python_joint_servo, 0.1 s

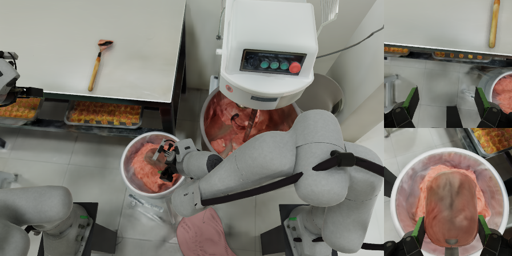R joints 63 23 19 -136 51 203 -44, 217 98 669, 30 53 -79, 91 -40 7, 81. L joints 5 -62 6 -159 1 125 9, 348 530 961, 48 -1 -88, 0 -100 1, 88. Camera -157 -4 1753, 44 -1 -90, 1 -100 1
right.servo_j([1.097, 0.404, 0.325, -2.376, 0.896, 3.542, -0.764])
right.gripper.move(0.081)
left.servo_j([0.087, -1.089, 0.105, -2.783, 0.010, 2.177, 0.163])
left.gripper.move(0.088)

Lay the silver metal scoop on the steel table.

right.servo_j([1.050, 0.296, 0.252, -2.417, 0.738, 3.356, -0.766])
right.gripper.move(0.040)
